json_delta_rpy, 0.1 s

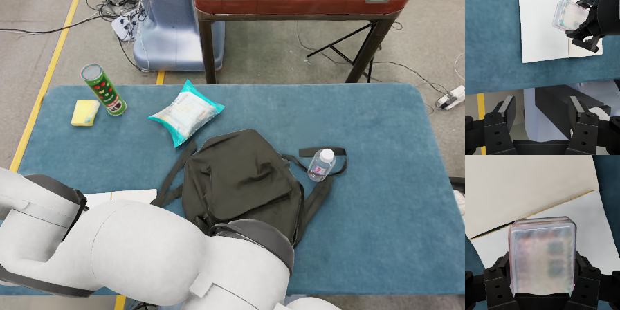R 356 410 103, 0 -2 -100, -95 31 0, 53. L 248 582 297, 1 -40 -91, 0 -91 40, 50. Camera 207 -12 867, 40 0 -92, -3 -100 -1

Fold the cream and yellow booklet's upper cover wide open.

{"right": {"position": {"x": 0.3, "y": 2.8, "z": -11.1}, "rotation": {"roll": 0.1, "pitch": -0.3, "yaw": -0.2}, "grip": 0.15}, "left": {"grip": 0.58}}
